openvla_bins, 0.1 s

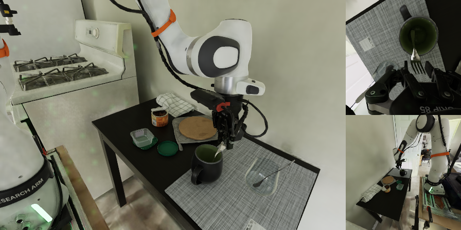R 169 90 549, 5 93 37, -33 -34 88, 44. Camera 497, 1 -86 -52

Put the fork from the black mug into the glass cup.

128 128 128 128 128 128 11
